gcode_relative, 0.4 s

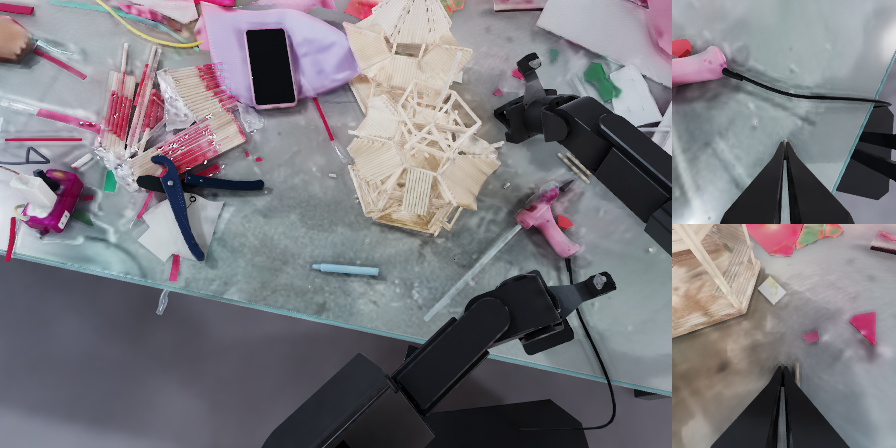R 680 -35 14, 66 28 -70, 38 -92 0, 3. L 294 5 15, 11 -52 -85, -98 -22 1, 3. Camera 152 368 699, 42 -9 -90, -10 -99 5

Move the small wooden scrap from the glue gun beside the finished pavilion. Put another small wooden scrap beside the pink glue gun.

T1 G91 G1 X0.3 Y-0.1 Z0.0 A0.0 B0.0 C0.0 S0.0
T2 G91 G1 X2.2 Y0.5 Z-0.1 A0.2 B-0.2 C-0.2 S0.0
